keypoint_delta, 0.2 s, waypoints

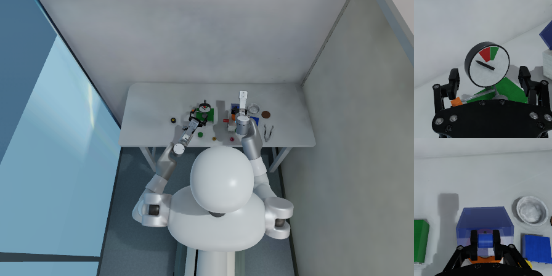R 184 1131 790, 4 57 82, 100 0 -5, 18. L -37 1149 760, 46 -6 88, 86 26 -43, 71. Camera 1303, 0 89 47, 100 0 0

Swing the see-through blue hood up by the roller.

R502489530504499500495500500
